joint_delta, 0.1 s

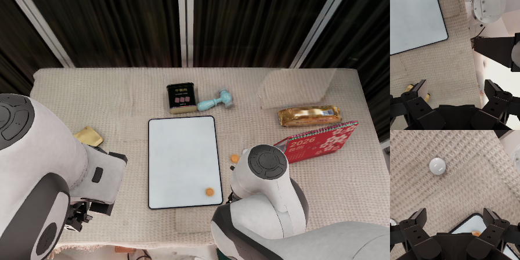R joints 12 12 10 -146 -8 157 102, 421 -76 55, 1 -2 -100, -88 47 -2, 85. L joints 0 -39 -1 -155 0 113 46, 326 245 290, -3 2 -100, -100 4 3, 85. Camera 260 47 847, 39 4 -92, 15 -99 3

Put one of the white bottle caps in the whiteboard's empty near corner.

R437487519470512515265500
